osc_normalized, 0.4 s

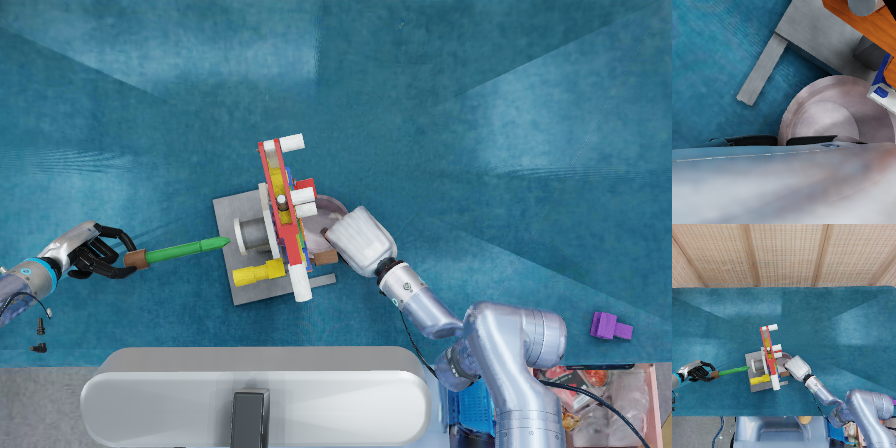R 378 -35 26, -13 43 -89, 73 65 21, 5, tips -12 97 105, -31 101 136, -35 76 91, -47 74 74, -61 70 60. L 341 286 125, -7 -91 -42, 78 21 -59, 30, tips 8 94 119, 30 115 146, 31 83 91, 43 84 73, 56 79 58. Camera 235 -33 1152, 16 0 -99, 1 -100 0

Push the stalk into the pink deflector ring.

[0.002, -0.001, 0.001, 0.000, 0.000, 0.000, 0.44, -0.016, -0.012, 0.042, -0.010, 0.057, 0.030, 0.000, 0.000, 0.000, 0.000, 0.000, 0.000, 0.000, 0.000, 0.000, 0.000, 0.000, 0.000, 0.000, 0.000, 0.000, 1.00, 0.000, 0.000, 0.000, 0.000, 0.000, 0.000, 0.000, 0.000, 0.000, 0.000, 0.000, 0.000, 0.000, 0.000, 0.000]
